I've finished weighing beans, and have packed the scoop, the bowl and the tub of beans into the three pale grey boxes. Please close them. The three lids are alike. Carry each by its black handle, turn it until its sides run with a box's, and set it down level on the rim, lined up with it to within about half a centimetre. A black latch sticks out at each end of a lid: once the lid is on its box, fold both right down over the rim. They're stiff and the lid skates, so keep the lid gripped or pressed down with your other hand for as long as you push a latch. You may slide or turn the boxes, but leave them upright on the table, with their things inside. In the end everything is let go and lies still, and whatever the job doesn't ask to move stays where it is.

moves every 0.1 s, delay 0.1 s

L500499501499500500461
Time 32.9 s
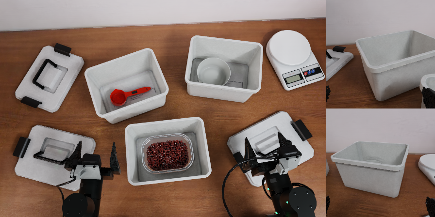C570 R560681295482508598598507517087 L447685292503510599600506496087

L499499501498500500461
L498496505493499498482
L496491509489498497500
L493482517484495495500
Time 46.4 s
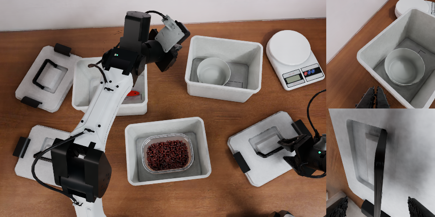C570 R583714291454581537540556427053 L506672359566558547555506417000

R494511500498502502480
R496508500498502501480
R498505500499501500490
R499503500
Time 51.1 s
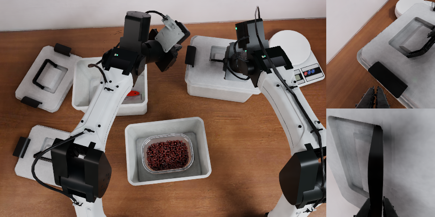C570 R541685353483585549486547413007 L506672359566558547555506417000

R496484507505500501495
R497487505504500501495
R498491503503500501495
R499492503
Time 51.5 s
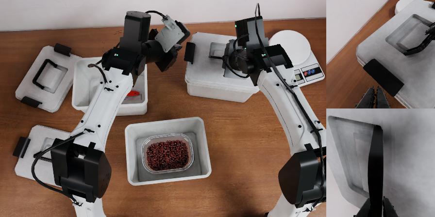C570 R540683355483584551485549414007 L506671359566558547555506417000

R499494502
R499495501
R500496500
R500497500
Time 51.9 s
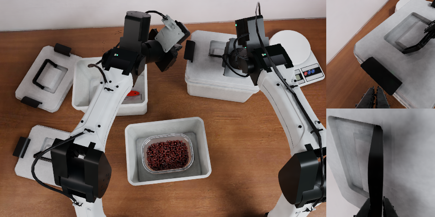C570 R540682356482583552485550415007 L506671359566558547555506417000

R500497500
R500497499
R500497499
R500497499
R500497499
R500498499
R500497499
R500498499
R500498499
R500498499
R500498499
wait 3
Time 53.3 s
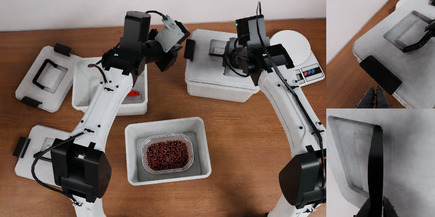C570 R540681356482583553485551415007 L506671359566558547555506417000

hold
R500503500498500500495
R500504500
R500505500496500500495 L503504502
R500507500495500500495 L505507503
R500509502496500500495 L509516505500501500500
R500515502496500500495 L514526507
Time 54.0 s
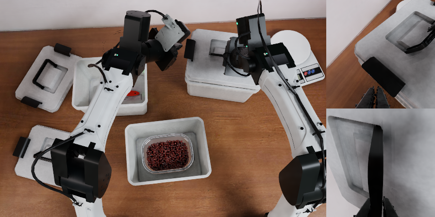C570 R540680355482583553485551415007 L506670360567556549555507417000

R500521501495500500495 L516538506497501501500
R500524501495500500495 L515551506494501502500
R500526501495500500495 L510557504491500503500
R500528500495500500495 L505556503490499503500
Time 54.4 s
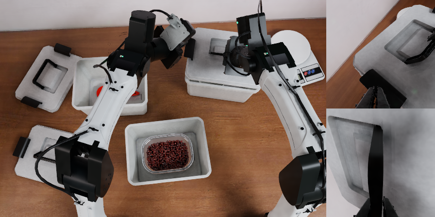C570 R540679356482582554485552416007 L510671362569552551553512416000

R501531498493500500495 L503546501492499503500
R501531496493500499495 L503540501493499502500
R501529497493500499495 L502540501493499502500
R501528496493500499495 L501542500493499502500
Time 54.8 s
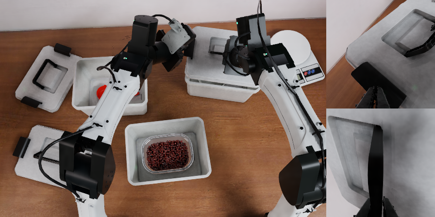C570 R540680356482582555485553416007 L510676363568553550553511416000

R501527497493500500495 L499544500492499502500
R501527497493500500495 L498545500492499502500
R501527497493500500495 L498544501492499502500
R501524497494500499495 L498546501492500502500
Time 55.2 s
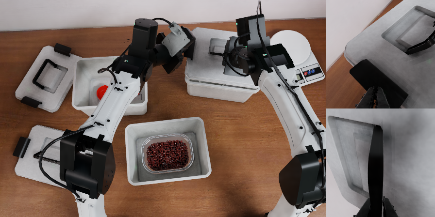C570 R540681356482582554485552416007 L510679363568553550553511416000

R501518498495500500495 L499546501492500502500
R500508500 L500546500492500502500
R499503500 L500546499493500502500
R498503500 L501545499493500502500
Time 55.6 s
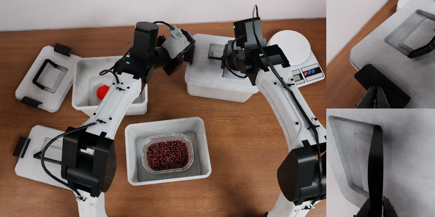C570 R540686356482585550485548414007 L510683363568553550553511416000

R497503501 L503545498492500502500
R497503501 L504545498492500502500
R497502501 L505545497492500502500
R496502501 L507547496491499503500
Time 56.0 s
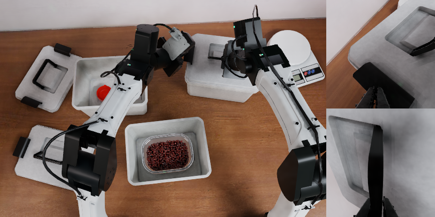C570 R540686356482585550485548414007 L511685364568552551553512416000

R496502501 L507548495490499503500
R496502501 L507548495490499503500
R496502501 L504548495490499503500
R496502501 L503548495489499503500
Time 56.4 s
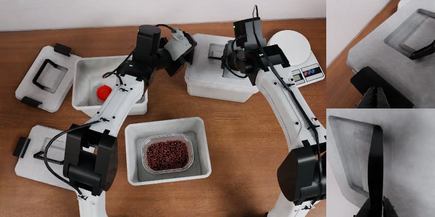C570 R540686356482585550485548414007 L512685364569551552553513416000

R496502501 L502548495489499504500
R496502501 L502548494489499504500
R497502500 L502546495489499504500
R498501500 L502545494489499503500
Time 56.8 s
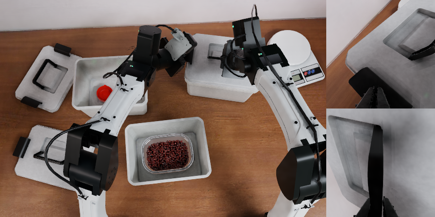C570 R539686356483585550485548414007 L512686364569551552554513417000

R498501500 L502544494490500503500
R498501500 L502544494490500504500
R498501499 L502544493490500504500
R498501499 L502544493490500504500
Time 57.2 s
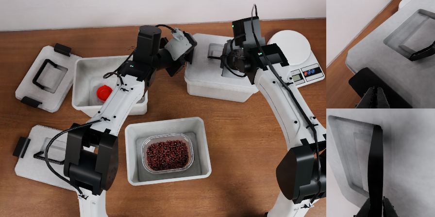C570 R539686356483585550485548414007 L512686364569551552554512417000

R498501499 L502544493490500504500
R499501499 L502544493490500504500
R501501499 L500544494490500504500
R504500498 L499544494490500504500
R506500498 L491542495490500504500
R509500497 L483539497490500504500
R508499497 L477532498490500504500
R507499497 L473524498491501504500
R505498497 L479519499493501503500
R504498497 L491510501497502501500
